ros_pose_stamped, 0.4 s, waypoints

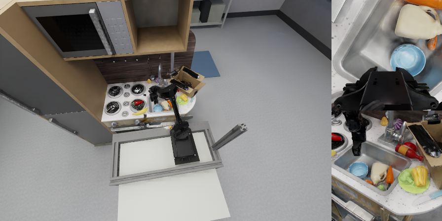R 322 149 87, 2 4 -100, -82 -57 -3, 29. Camera -272 124 926, 51 -6 -86, -14 -99 -1
pose: {position: {x: 0.3217, y: 0.1489, z: 0.0871}, orientation: {x: -0.885, y: 0.465, z: 0.001, w: 0.020}}
gripper: {position: 0.0288}

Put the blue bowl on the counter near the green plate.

pose: {position: {x: 0.3158, y: 0.1451, z: 0.0253}, orientation: {x: -0.877, y: 0.480, z: 0.003, w: 0.010}}
gripper: {position: 0.0282}
